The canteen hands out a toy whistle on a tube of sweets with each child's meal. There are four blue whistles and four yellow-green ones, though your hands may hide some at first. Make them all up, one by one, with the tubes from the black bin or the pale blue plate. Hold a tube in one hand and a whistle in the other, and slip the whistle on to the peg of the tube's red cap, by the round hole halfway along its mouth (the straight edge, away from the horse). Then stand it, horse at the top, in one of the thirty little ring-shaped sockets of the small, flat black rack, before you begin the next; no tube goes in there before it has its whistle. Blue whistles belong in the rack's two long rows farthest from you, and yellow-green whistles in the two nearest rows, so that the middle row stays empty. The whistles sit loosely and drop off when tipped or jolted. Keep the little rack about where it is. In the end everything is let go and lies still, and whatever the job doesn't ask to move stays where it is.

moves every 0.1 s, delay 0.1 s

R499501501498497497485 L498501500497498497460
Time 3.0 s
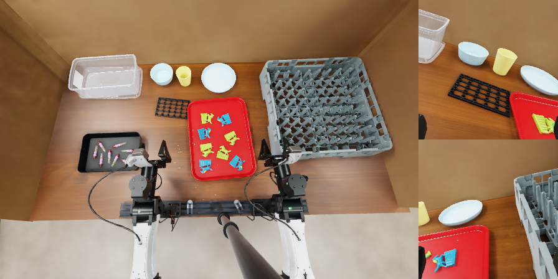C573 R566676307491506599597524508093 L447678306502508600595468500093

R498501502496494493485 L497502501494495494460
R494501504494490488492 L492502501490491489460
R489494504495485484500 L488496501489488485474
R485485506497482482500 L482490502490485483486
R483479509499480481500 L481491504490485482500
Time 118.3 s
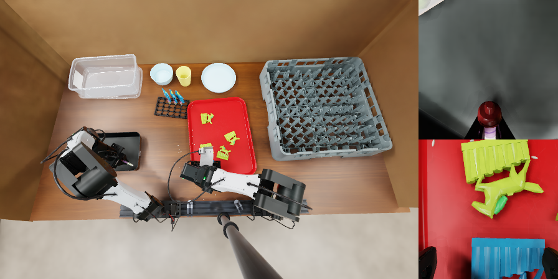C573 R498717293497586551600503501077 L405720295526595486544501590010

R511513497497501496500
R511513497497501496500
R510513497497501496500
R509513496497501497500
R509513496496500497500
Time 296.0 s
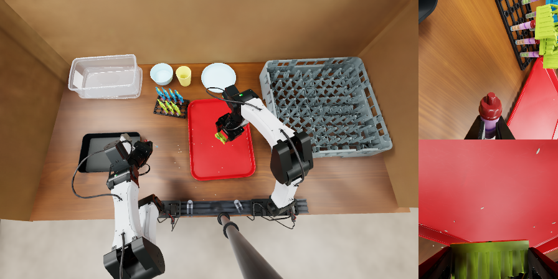C573 R518698318468592478560501420054 L441693311522567571554431548010

R491472516499510511490 L527496503506512508500
R491471514498510511490 L531496504508514509500
R490472514500508510490 L526497503506511508500
R490472515500509510490 L527497502507512509500
R491471515499510511490 L531496504508513510500
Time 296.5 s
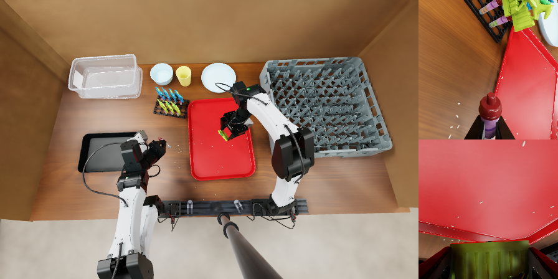C573 R520696319461588472551495414054 L454692311532562572566431530010

R491473514500509510490 L525497503507510508500
R491473515500510510490 L526497503507511508500
R491472515499510510490 L530497504509512509500
R490473514500508509490 L524497504507510508500
R492473515500510509490 L526500503507511509500
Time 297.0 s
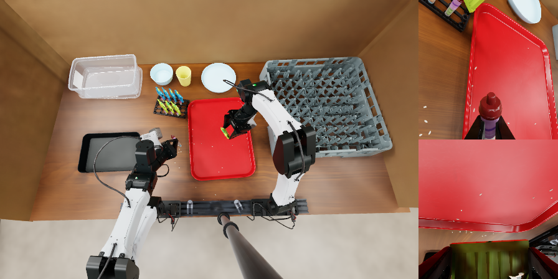C573 R522693320453582468540488409054 L468689312542555572576435505010

R492472514498511510490 L530500505510512510500
R494472515496513510490 L539500504512516511500
R494472516496513511490 L539502504512516511500
R493473516496513511490 L537502504513516511500
R493472515496514511490 L536503504513516512500
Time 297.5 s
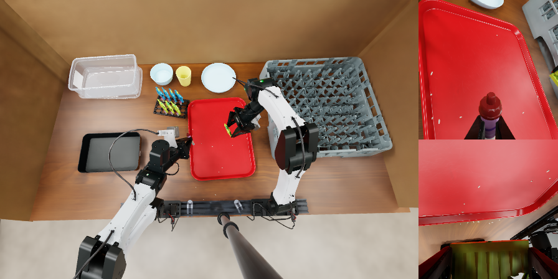C573 R525691321445576465529478407054 L482687313552548571579442480010

R492472515496514511490 L536503504514517512500
R492473515495514510490 L536502505515517511500
R492474514495514510490 L536500506516518510500
R492475514495514510490 L537498506517518510500
R492474513495514510490 L537496507518519509500
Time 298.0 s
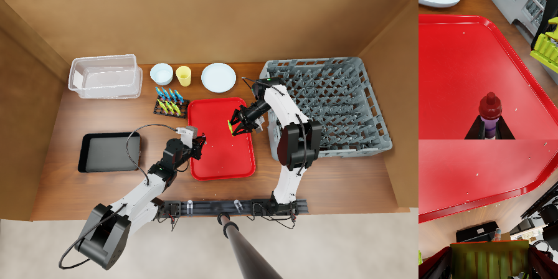C573 R527689323433565465514465407054 L498690315564542565577459450010

R492476511493514510490 L539491507519520508500
R491479510492514510490 L538489508520521506500
R491481508491514510490 L538489507521521505500
R490482506490514510490 L536492506521522505500
R490482507491514509490 L533493505520521505500
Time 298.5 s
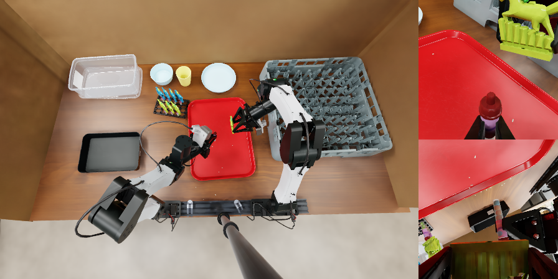C573 R527686324423555469502453412054 L510691317575534557565479427010

R490483508495511508490 L526493503516517503500
R489483507498508506490 L522493504512512502500
R489482506500506506490 L520494505509509501500
R489482505501505505490 L519494507507507500500
R489482505502504505490 L519494507506507499500
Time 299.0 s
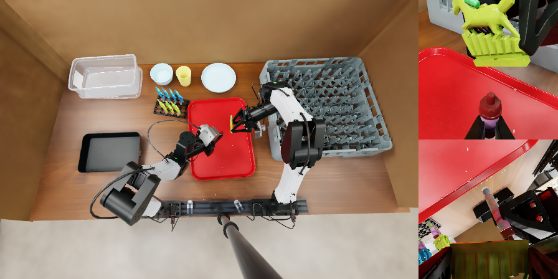C573 R526687324417549472495444417054 L516692318581530550554493416010

R489481505503504505490 L519494506506506499500
R488481505503504505490 L518495506506506499500
R488480504503503505490 L518495506505505499500
R489478504504503504490 L515495505504504499500
R490477505506502504490 L513493504503504499500
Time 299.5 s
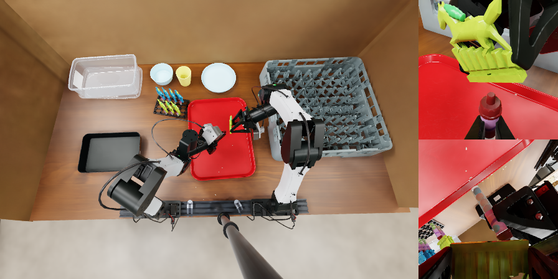C573 R525688324416546473493440420054 L519693320583528548550497414010

R491477504506501504490 L512493503503503499500
R491476505507501504490 L511492503503503499500
R490476505507501504490 L510494503502503499500
R492477505507501503490 L510494503502503499500
R493480503506500503490 L508496501
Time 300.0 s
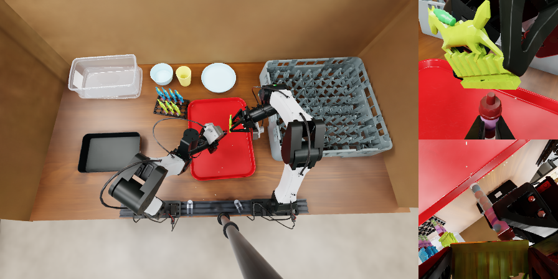C573 R525687325414545475492441420054 L520692321584527547549499413010

R495488502504500502490 L505498500
R497495503 L503500500
R499498503
R500498502
hold
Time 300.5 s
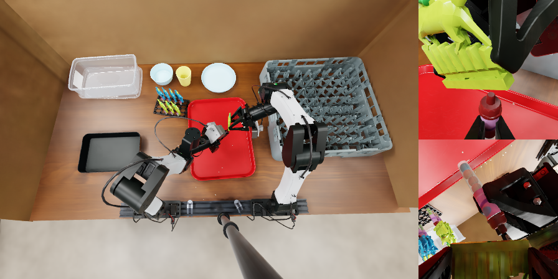C573 R523683326413544477493444418054 L522691321585526545547499412010

hold
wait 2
L499504495
L499508490
L498509490
L494514490499498499500
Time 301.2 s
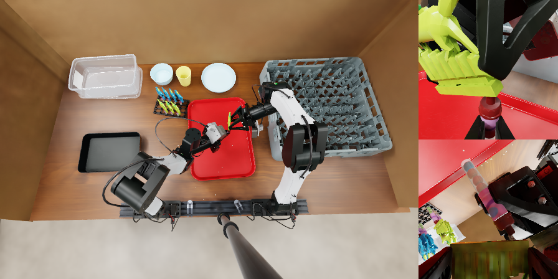C573 R523682326413544478493444417054 L523690321586524545546501411010

L493514491500498496500
L493512495498498497500
L494510500495498500500
L495502504495498500500
L495498508496498500500
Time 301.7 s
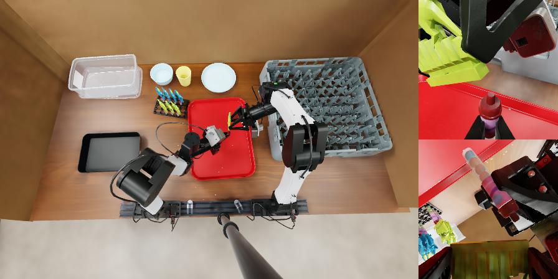C573 R523682326413544478493444417054 L523692319587520545546502411010

L497493507498498498500
L496491506500498498500
L495493504499498498500
L495493504499498498500
L495493504499498498500
L495493505499498498500
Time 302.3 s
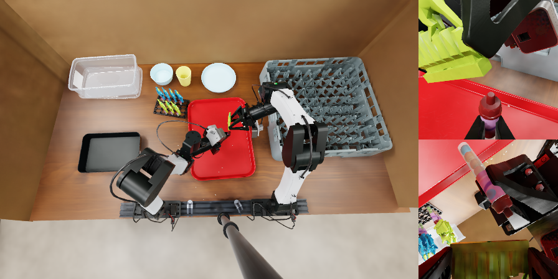C573 R523682326413544478493444417054 L524693319587522544545500411010

L496493504
L498493502
L499495501
L499498500
hold
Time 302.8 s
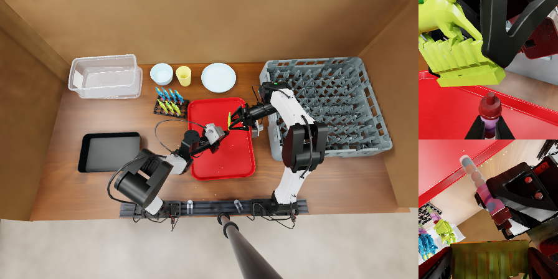C573 R523682326413544477493444417054 L523691320587520546547499412010

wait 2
L500499502501499500500
L500499504
L500499505500498500500
L500499507500497500500
L500501507500497500500
L499501508500496501500
L499502509500495501500
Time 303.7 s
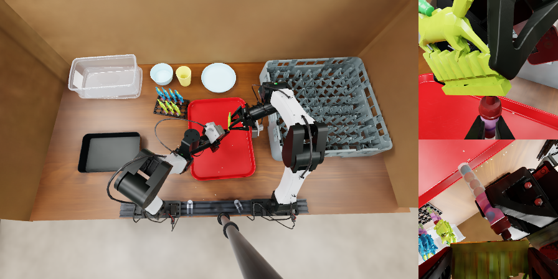C573 R523682326413545477493444417054 L523690321587519546547499412010

L499503510500495501500
L499502511500495501500
L499502512500494501500
L499502513500494501500
L499502513500494500500
